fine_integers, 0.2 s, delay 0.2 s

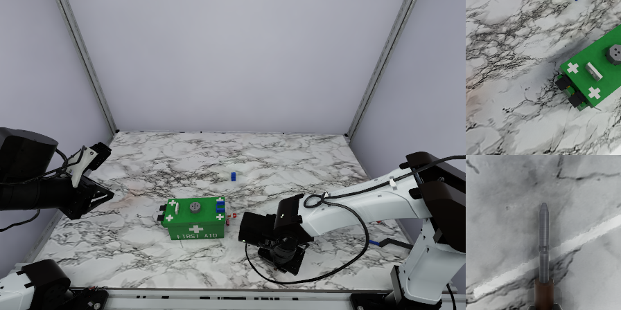R 111 -132 17, 16 -7 -98, -48 -88 -2, 9. L 163 286 236, 59 -39 -71, -54 -84 0, 18. Camera -175 -1 643, 76 0 -65, 1 -100 1
11116,-13177,1682,30044,-7769,2762,943,16257,28646,23603,26069,-7685,10710,1844

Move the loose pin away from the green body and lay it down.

11095,-13333,1612,30044,-7741,2763,2304,16269,28643,23586,26071,-7683,10711,1894
